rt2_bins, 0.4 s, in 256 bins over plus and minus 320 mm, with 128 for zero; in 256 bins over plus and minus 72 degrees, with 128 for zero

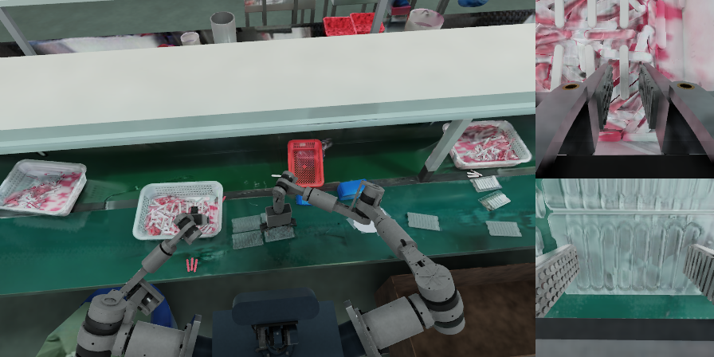R 453 -60 6, 1 0 -100, 11 -99 0, 81. L 510 266 52, 43 -2 -90, -3 -100 0, 22. Camera -144 17 1295, 56 -4 -83, -8 -100 -1

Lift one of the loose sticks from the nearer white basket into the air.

0 125 120 128 129 128 128 0 127 128 123 128 128 128 187
